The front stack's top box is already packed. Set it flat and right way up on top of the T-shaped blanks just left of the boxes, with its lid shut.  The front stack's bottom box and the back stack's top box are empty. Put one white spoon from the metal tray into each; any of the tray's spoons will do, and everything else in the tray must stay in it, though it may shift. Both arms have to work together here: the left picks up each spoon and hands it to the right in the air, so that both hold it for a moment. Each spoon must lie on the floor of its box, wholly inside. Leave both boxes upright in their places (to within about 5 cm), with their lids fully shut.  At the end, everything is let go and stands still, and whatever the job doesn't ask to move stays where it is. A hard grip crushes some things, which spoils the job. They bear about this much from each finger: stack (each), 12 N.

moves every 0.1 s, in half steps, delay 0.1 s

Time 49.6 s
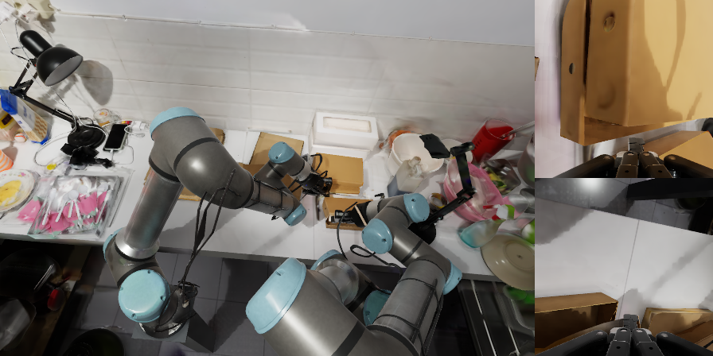C555 R565731365453583531412453492000 L568748398564577495577436494000

R501468522
R501470522
R501476517
R502484513
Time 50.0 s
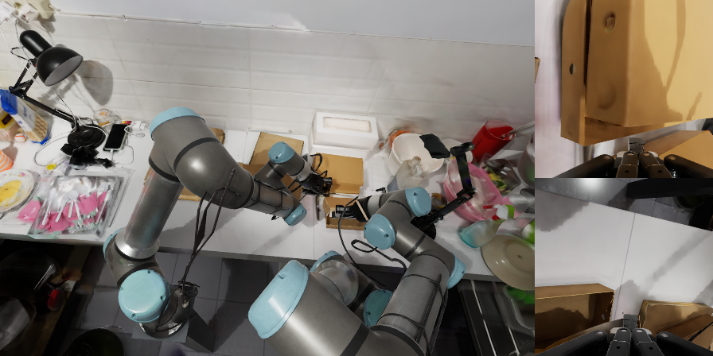C555 R565727368453583531412453492000 L568748398564577495577436494000

R500492507
R501498503
hold
hold
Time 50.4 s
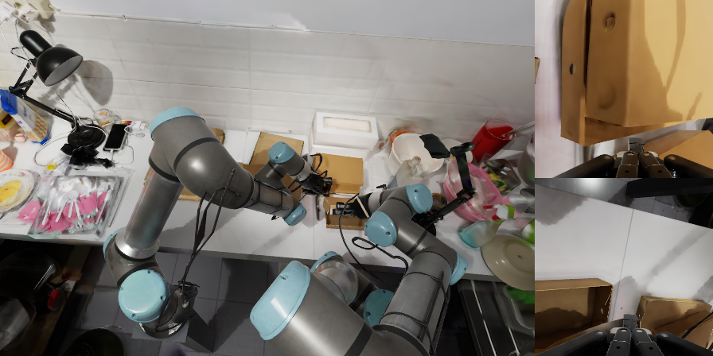C555 R565726369453583531412453492000 L568748398564577495577436494000

hold
R499500497 L495492501
R499498495 L487484506
R499496490 L480476507
R501496487 L474468508
R502496485 L469464509
R503496483 L469464509
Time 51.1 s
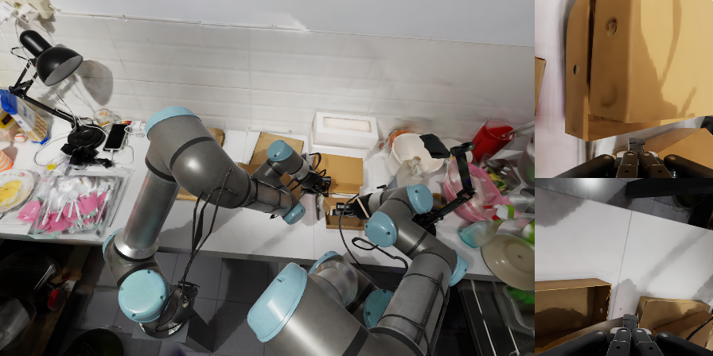C555 R565726368453583531412453492000 L566746398564577494577436494000

R505500484 L468462507
R505504484 L466462506
R508510486501500498500 L469464498504500498500
R507514488 L469466493507500497500
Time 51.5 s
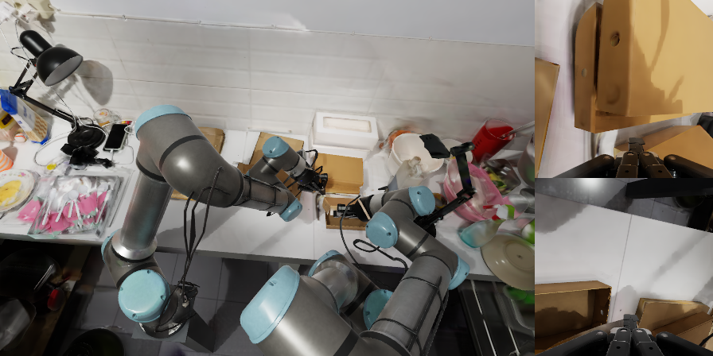C555 R565725366453583531412453492000 L563742398564577494577436494000

R509516489 L475474483510502494500
R511516490502500497500 L480480474516502493500
R511516490 L484486467518502492500
R511516490 L491492460520502491500
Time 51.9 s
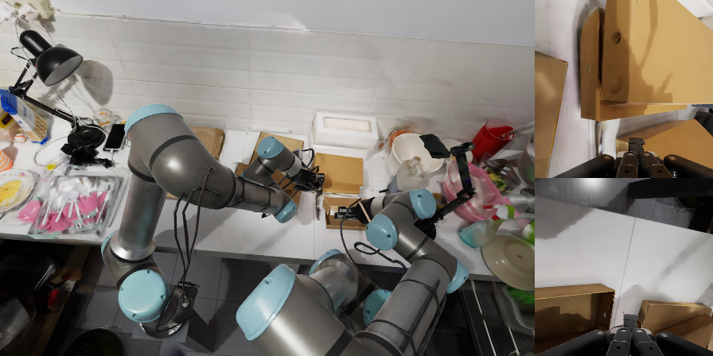C555 R567726365454583532412454492000 L560739396565576497575435491000

R512518491 L492494458520502491500
R510516492501500498500 L494496459520502491500
R510518492502502497500 L494496459520502491500
R510516492 L495498457520502491500
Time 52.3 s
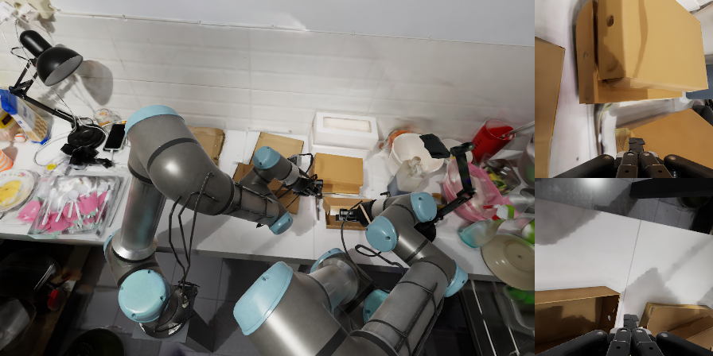C555 R568728364454583532411455491000 L559739390568573502573433484000

R511516493 L495498457521502489500
R512516491 L496498456521502489500
R512518491502500497500 L496498456521502489500
R512516491 L495498457520500491500
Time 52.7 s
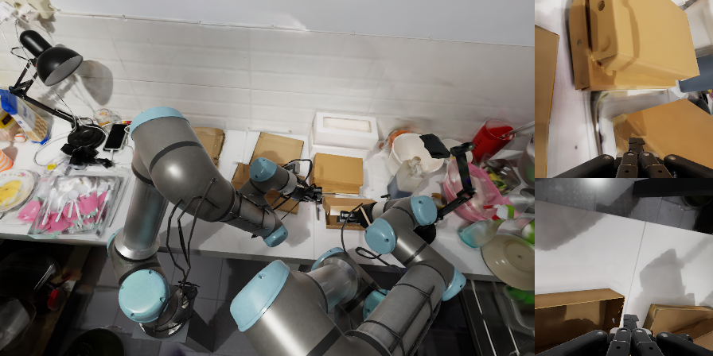C555 R569730363456583533411456492000 L558739385571571507570432479000

R510518492 L495500457520500491500
R510516492 L495500457520500491500
R511518493502500497500 L495500457521502492500
R511516493 L495500457520502491500
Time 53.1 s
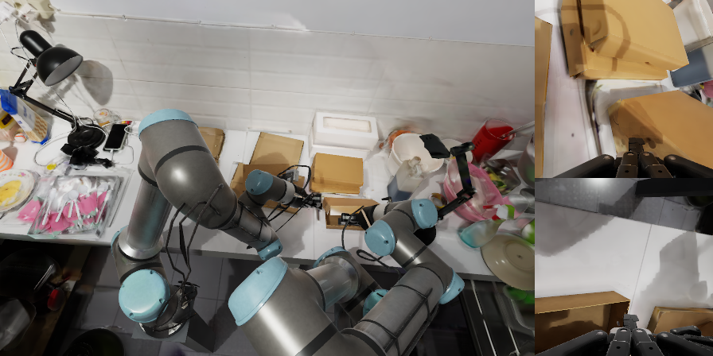C555 R570731362456583534410457491000 L558739380573567512567431473000

R511516493 L495500457520502491500
R512516491500502496500 L495500457520502491500
R511516493 L498500460522502490500
R511516493 L503502460522502490500
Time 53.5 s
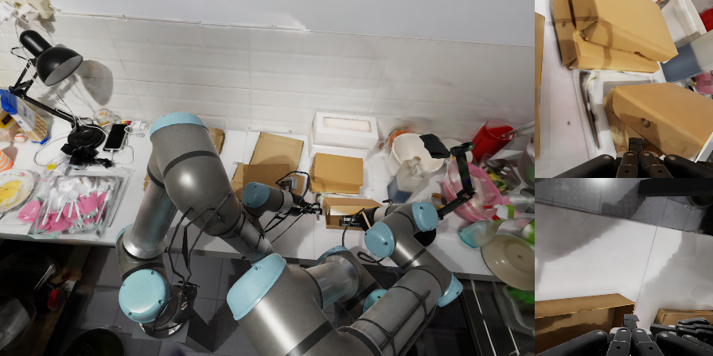C555 R572733362458584535410458491000 L557739374576563516564431467000

R510518494 L513504466522502490500
R511518497 L524506472522502490500
R508516502 L532508477522502490500
R508514507 L538510483521502489500
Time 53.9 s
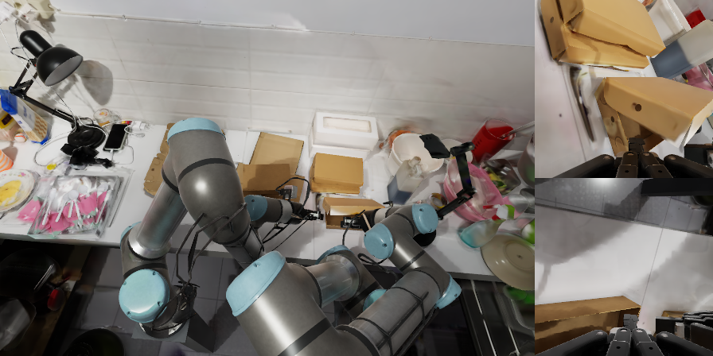C555 R573734361459584535409459492000 L558740370578558521561432460000

R506512510 L542510488521502489500
R505512512 L543510491520502491500
R503510514 L543512495517502491500
R502510515 L542514499513500494500
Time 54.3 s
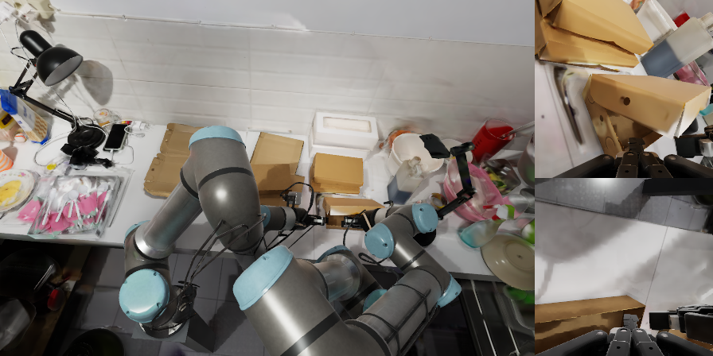C555 R574736362459584535409459492000 L563741368581553525558433454000

R501508514 L540516503509500496500
R501506514 L541518506507500497500
R501496517502500497500 L531514507
R502486520504502493500 L522510506
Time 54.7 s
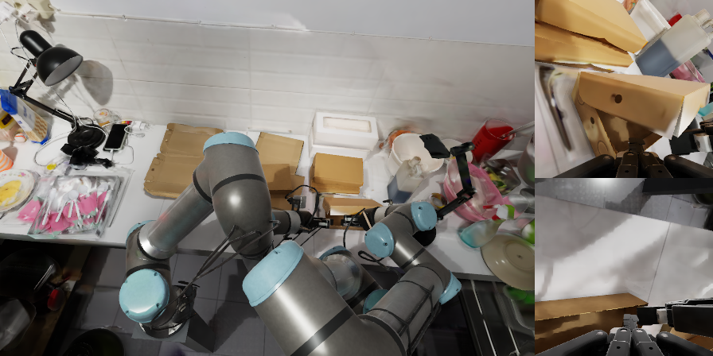C555 R574736364459584535409459492000 L568744368582551526557434451000

R503476523509504489500 L513506505
R502470524511506486500 L507502504
R503464527512508484500 L502500504
R501466526510508483500
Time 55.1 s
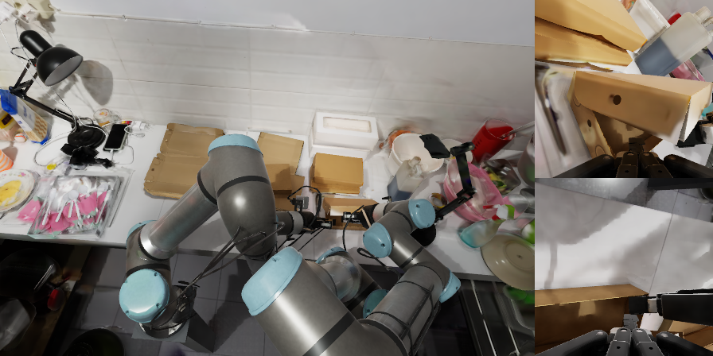C555 R575734367463585538408463492000 L570744368582550527556434450000

R501468526510508483500
R503470527510508483500
R502470532510508483500
R503470534511508481500
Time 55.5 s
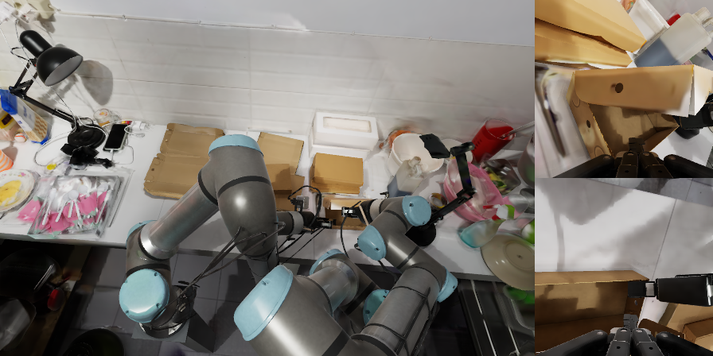C555 R575729371471585544405471494000 L570744368582550527556434450000

R502470536511508481500
R501474533512508484500
R502476536511508486500
R504478537511508486500
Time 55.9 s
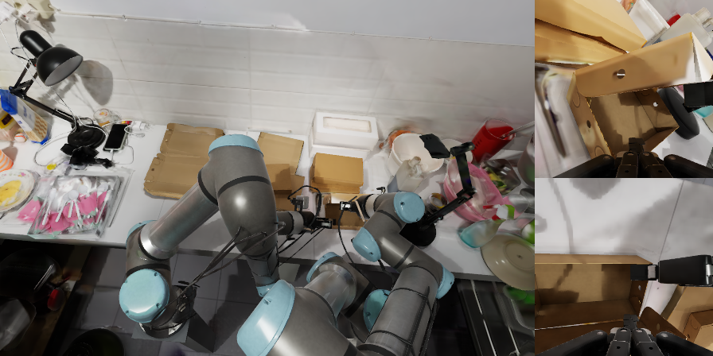C555 R575725375479585549402478496000 L570744368582550527556434450000

R503478539508508486500
R502482536507508488500
R504482537506506490500
R503484539504504493500
